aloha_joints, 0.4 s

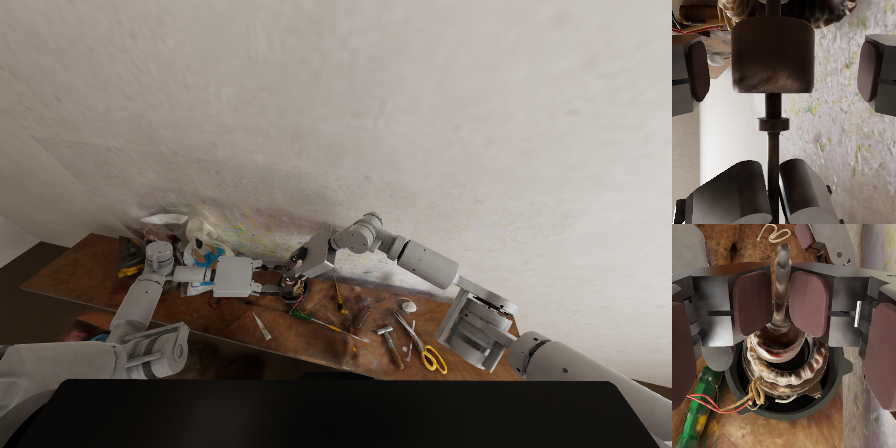R joints 143 -105 29 57 58 -57 151, 529 204 196, 11 68 -72, 99 -15 0, 16. L joints -107 -86 75 -65 -65 90 -82, 534 200 126, 19 -89 -42, 98 19 3, 102. Torso joints 233. Base. Camera 62 1 960, 69 0 -73, 0 -100 0
[-1.874, -1.500, 1.309, -1.128, -1.127, 1.564, -1.423, 1.00, 2.491, -1.826, 0.502, 0.997, 1.004, -0.989, 2.633, 0.16, 0.233, 0.000, 0.000, 0.000]

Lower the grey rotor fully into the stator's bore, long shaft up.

[-1.822, -1.507, 1.368, -1.445, -0.949, 1.635, -1.698, 0.99, 2.491, -1.826, 0.502, 0.997, 1.004, -0.989, 2.633, 0.15, 0.233, 0.000, 0.000, 0.000]
